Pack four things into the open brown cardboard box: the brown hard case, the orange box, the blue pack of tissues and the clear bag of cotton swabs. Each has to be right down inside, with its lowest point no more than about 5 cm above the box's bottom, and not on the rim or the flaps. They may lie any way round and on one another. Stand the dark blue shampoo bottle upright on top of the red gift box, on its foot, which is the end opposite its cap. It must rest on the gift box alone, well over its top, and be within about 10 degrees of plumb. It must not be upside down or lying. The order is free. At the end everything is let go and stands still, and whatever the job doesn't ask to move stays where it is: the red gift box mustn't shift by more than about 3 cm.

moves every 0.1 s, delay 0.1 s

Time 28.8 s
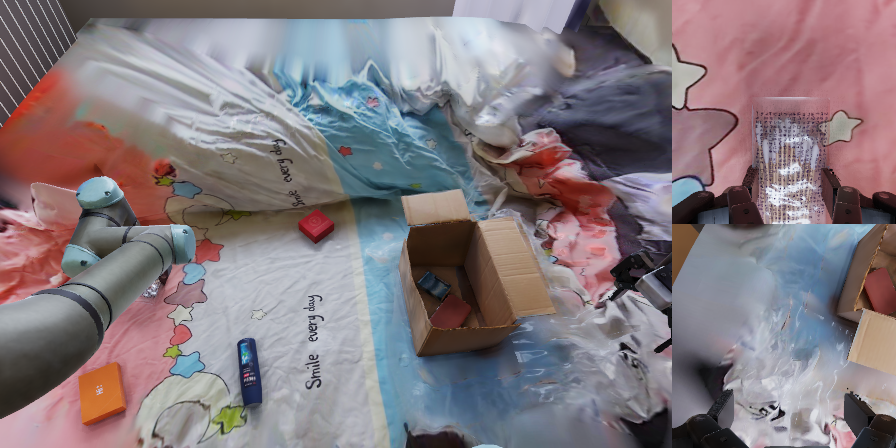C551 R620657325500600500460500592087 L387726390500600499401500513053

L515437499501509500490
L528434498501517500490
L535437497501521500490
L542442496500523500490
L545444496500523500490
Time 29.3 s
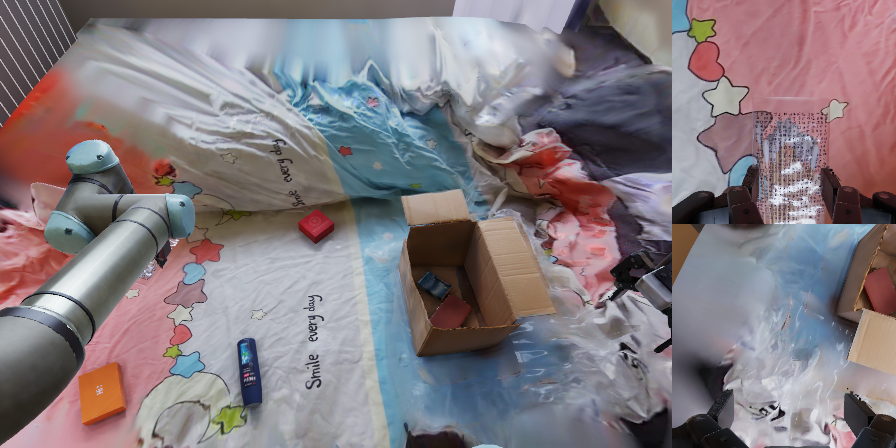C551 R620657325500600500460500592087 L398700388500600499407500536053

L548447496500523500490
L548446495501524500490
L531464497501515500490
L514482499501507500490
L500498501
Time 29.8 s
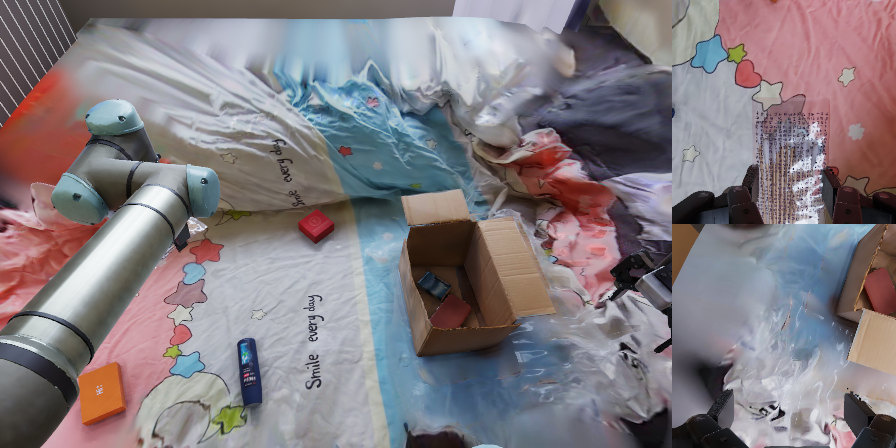C551 R620657325500600500460500592087 L414682386500600500420500560053

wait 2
L509498504500502500490
L536498513500506500490
L576497523500513500490
L618498529500519500490
L652497525500524500490
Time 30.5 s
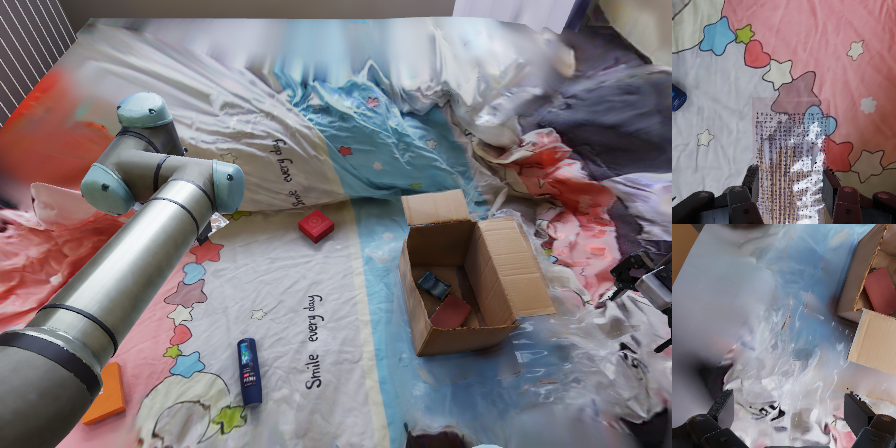C551 R620657325500600500460500592087 L436681392500600500429500570053

L608499514500517500490
L621499503500519500490
L643500490500522500490
L630500490500519500490
L628502476500519500490
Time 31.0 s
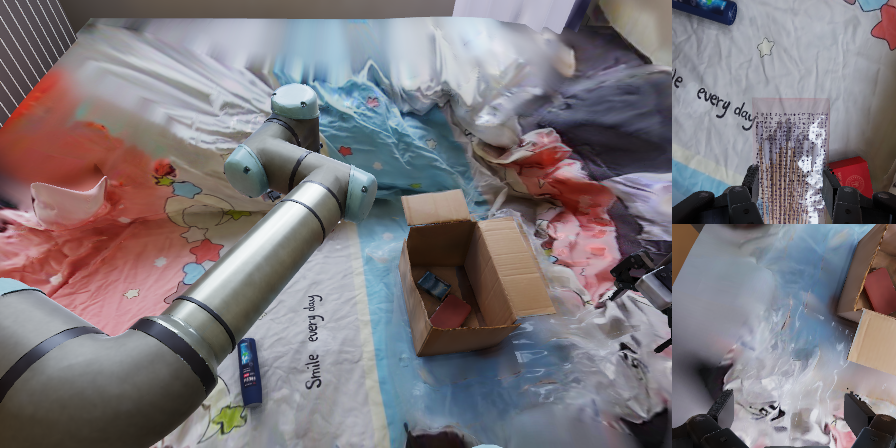C551 R620657325500600500460500592087 L499681393500600500456500590053

L635503461499521500490
L623501464500519500490
L606503457500517500490
L597503452500515501490
L613503441500518500490
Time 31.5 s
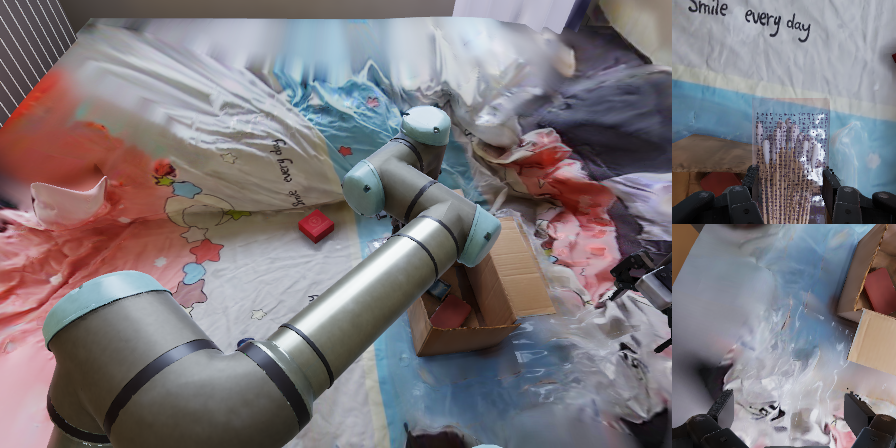C551 R620657325500600500460500592087 L549682375500600500482500598053

L570503459500511501490
L530502480500505500490
L507500494
hold
hold
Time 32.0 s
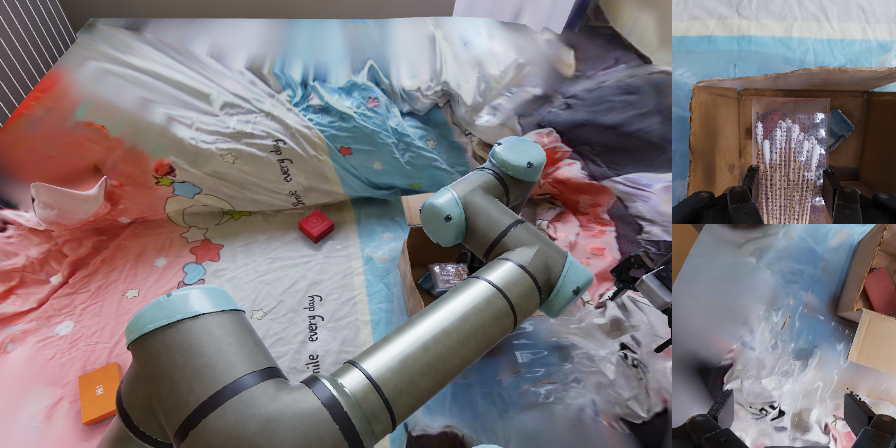C551 R620657325500600500460500592087 L566683364500600500491500600053

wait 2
L500505500
L500511500
L500516500
L500517500
L500518500
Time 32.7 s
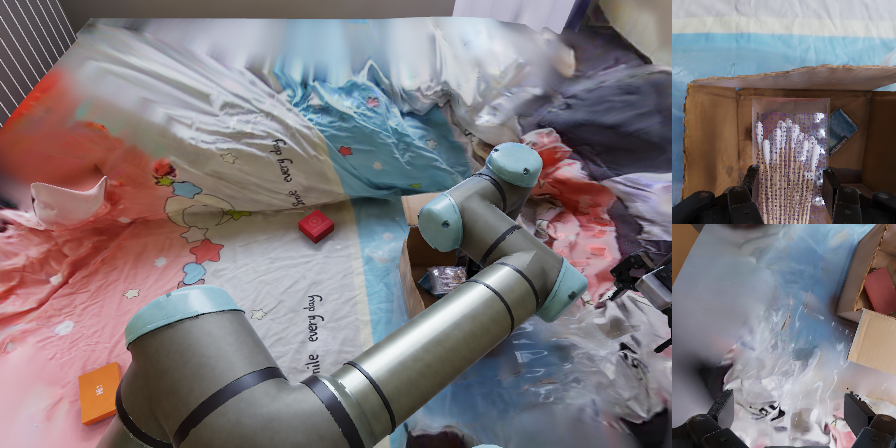C551 R620657325500600500460500592087 L566687364500600500491500600053

L500519500
L500520500
L500515500
L500516500
L500516500
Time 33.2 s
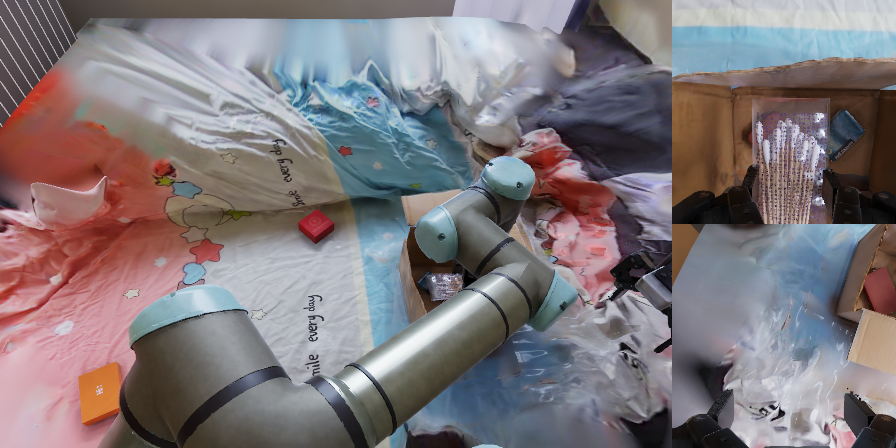C551 R620657325500600500460500592087 L566693364500600500491500600052

L500520500
L500519500
L500520499
L500519499
L500520499
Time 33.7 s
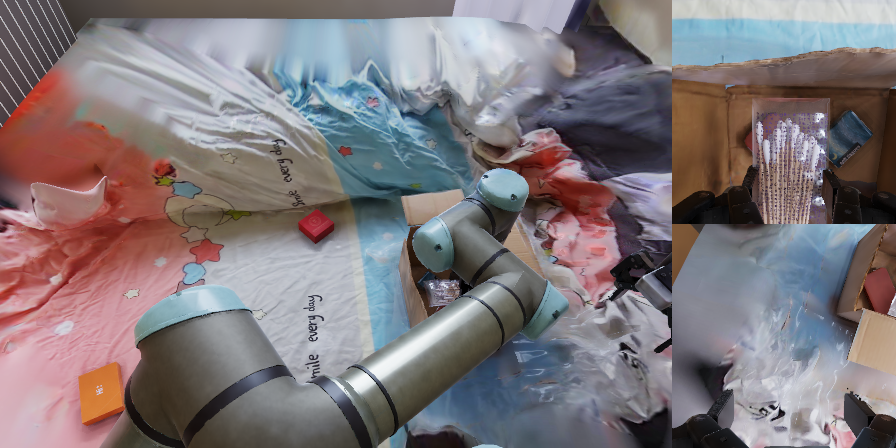C551 R620657325500600500460500592087 L566701364500600500491500600052

L500519500
L500516500
L500515500
L500517499
L499520499
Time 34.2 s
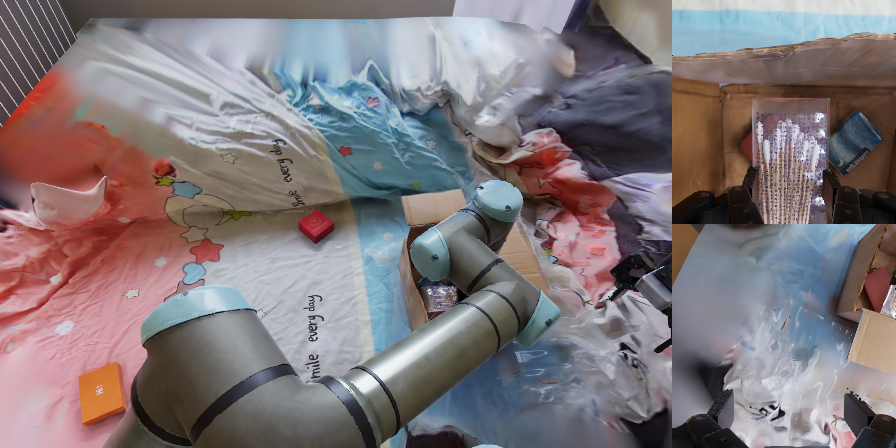C551 R620657325500600500460500592087 L566707364500600500491500600052

L500520499
L500519500
L500519500
L500520499
L500520499
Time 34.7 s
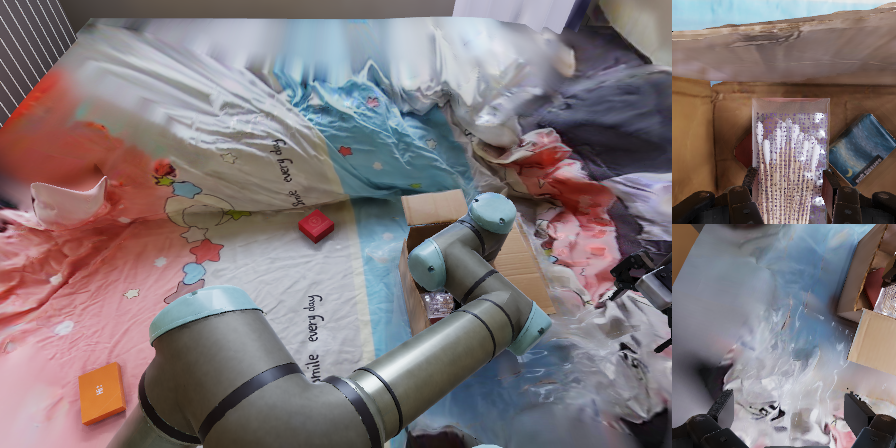C551 R620657325500600500460500592087 L566714364500600500491500600052

L500516499
L500515500
L500516500
L500516499
L499513499
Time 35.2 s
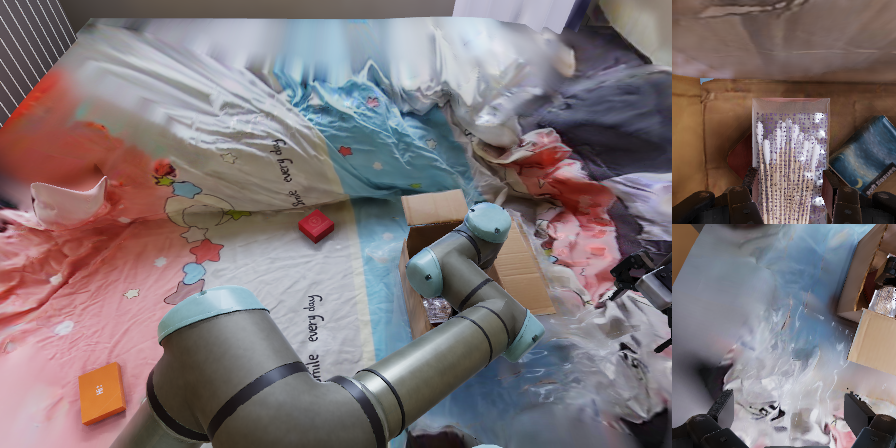C551 R620657325500600500460500592087 L566721364500600500491500600052

L499507499500500500525
L500505499500500500525
L500502499500500500525
L500500500500500500520
L500483500499500501506
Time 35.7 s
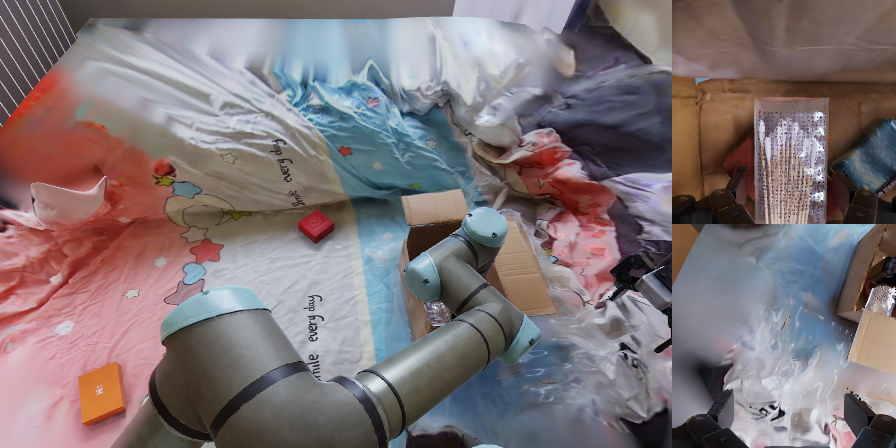C551 R620657325500600500460500592087 L566722364500600500491500600077

L500466500
L501444500
L501435500
L501429500
L501429500
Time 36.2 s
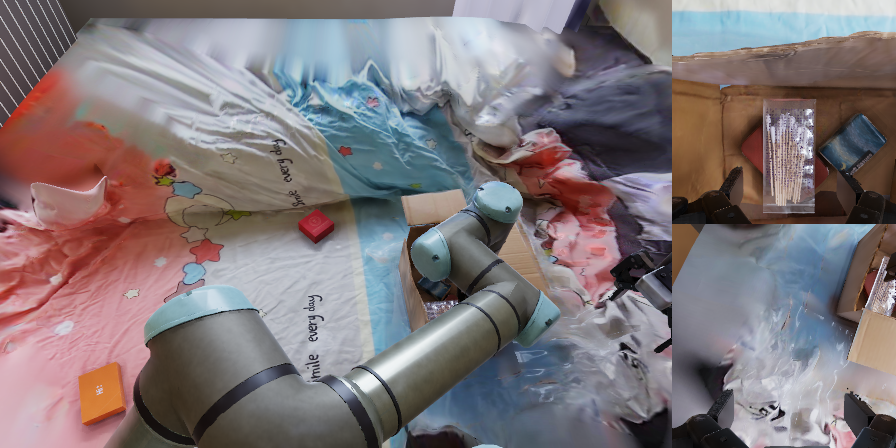C551 R620657325500600500460500592087 L566700364499600499491501600077

L493431498501496499511
L486432497502491499511
L473436494502483499511
L467440493502479499500
L459444490502477499500
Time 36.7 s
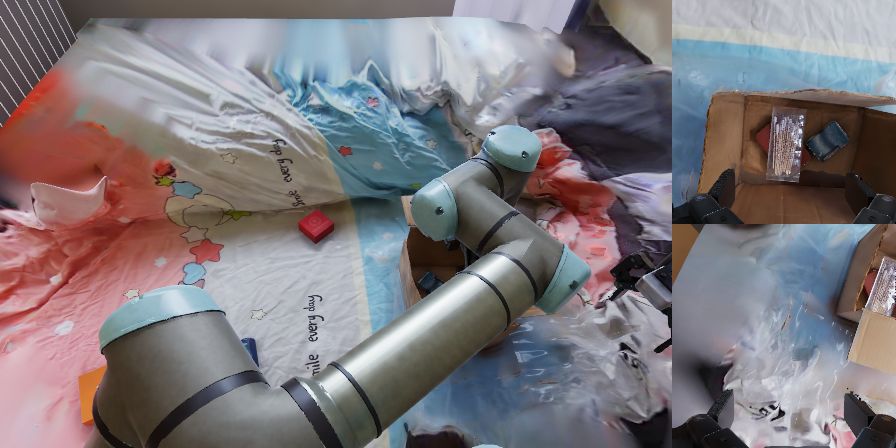C551 R620657325500600500460500592087 L558671362501600501475499597088

L456447489502477499500
L470467493502485499500
L487486497501493499500
hold
hold
